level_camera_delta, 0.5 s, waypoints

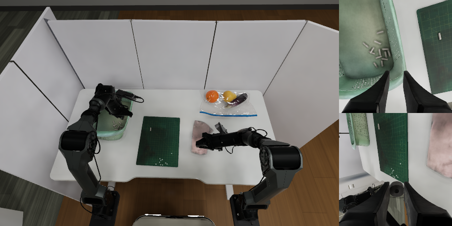R 128 873 383, -79 60 12, 59 80 -10, 21. L -268 832 523, 2 100 9, 93 2 -36, 20. Camera 993, -2 84 54, 100 2 0

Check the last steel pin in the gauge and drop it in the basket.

R500500500500500500479 L619613503488463500501
